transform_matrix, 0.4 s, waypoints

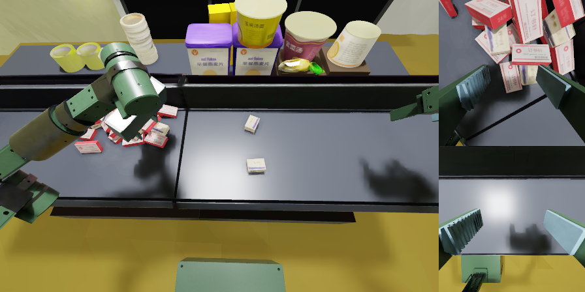R 624 -408 191, 37 0 -93, -1 -100 0, 86. L 660 274 77, 19 27 -94, 87 -50 3, 66. Base. Head 14 41. Camera 365 34 520, 46 3 -89, 2 -100 -2
right matrix: 0.930 -0.006 0.367 0.624 -0.007 -1.000 0.002 -0.408 0.367 -0.005 -0.930 0.191; gripper: 0.086
left matrix: 0.460 0.868 0.186 0.660 0.825 -0.496 0.272 0.274 0.328 0.028 -0.944 0.077; gripper: 0.066
base: 0.000 0.000 0.000
head: 0.245 0.713

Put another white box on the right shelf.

right matrix: 0.930 -0.006 0.367 0.624 -0.008 -1.000 0.003 -0.408 0.367 -0.005 -0.930 0.191
left matrix: 0.322 0.933 0.157 0.663 0.881 -0.357 0.311 0.331 0.347 0.038 -0.937 0.084; gripper: 0.065
base: 0.000 0.000 0.005
head: 0.243 0.712
